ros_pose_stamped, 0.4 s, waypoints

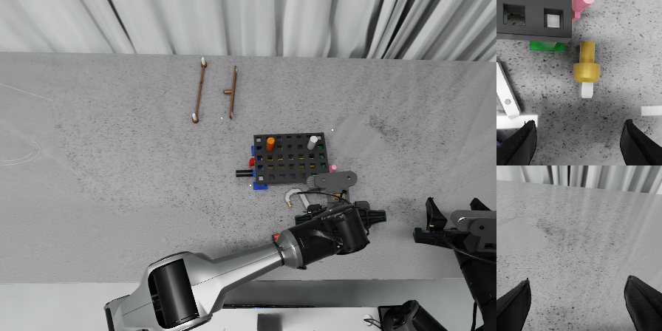R 220 -333 154, 90 -10 -42, -4 -99 15, 69. L 229 -140 55, 41 -21 -89, 4 -97 25, 64. Camera 61 52 740, 37 0 -93, 2 -100 0
right_pose: {position: {x: 0.2201, y: -0.3327, z: 0.1536}, orientation: {x: 0.842, y: 0.021, z: 0.534, w: 0.074}}
right_gripper: {position: 0.0691}
left_pose: {position: {x: 0.2295, y: -0.1400, z: 0.0554}, orientation: {x: 0.971, y: 0.045, z: 0.203, w: 0.119}}
left_gripper: {position: 0.0643}

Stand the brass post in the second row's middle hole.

right_pose: {position: {x: 0.2260, y: -0.3307, z: 0.1603}, orientation: {x: 0.830, y: 0.010, z: 0.554, w: 0.054}}
right_gripper: {position: 0.0697}
left_pose: {position: {x: 0.2502, y: -0.1431, z: 0.0712}, orientation: {x: 0.956, y: 0.040, z: 0.258, w: 0.132}}
left_gripper: {position: 0.0634}
